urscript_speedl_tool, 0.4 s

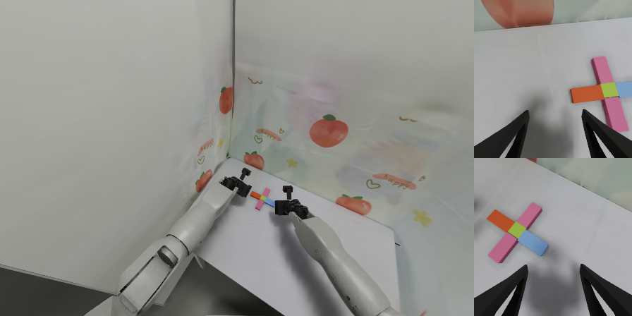R 261 792 443, -3 77 64, 100 0 5, 69. L 58 795 549, 39 77 51, 79 -1 -61, 69. Base. Camera 874, 2 71 70, 100 -3 0

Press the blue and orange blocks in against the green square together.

halt
